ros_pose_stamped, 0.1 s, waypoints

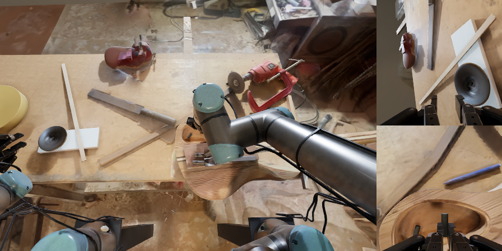R 390 -74 80, 16 -6 -99, -31 -95 0, 10. L 320 552 166, 80 -18 -57, -56 13 -82, 30. Camera 77 1 757, 45 -2 -90, -1 -100 1
right_pose: {position: {x: 0.3903, y: -0.0739, z: 0.0798}, orientation: {x: 0.984, y: -0.157, z: 0.085, w: 0.016}}
right_gripper: {position: 0.0098}
left_pose: {position: {x: 0.3198, y: 0.5519, z: 0.1662}, orientation: {x: -0.551, y: 0.694, z: -0.361, w: 0.289}}
left_gripper: {position: 0.0300}

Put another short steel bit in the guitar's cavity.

right_pose: {position: {x: 0.3905, y: -0.0738, z: 0.0699}, orientation: {x: 0.984, y: -0.157, z: 0.084, w: 0.016}}
right_gripper: {position: 0.0004}
left_pose: {position: {x: 0.3199, y: 0.5519, z: 0.1660}, orientation: {x: -0.553, y: 0.694, z: -0.361, w: 0.288}}
left_gripper: {position: 0.0299}
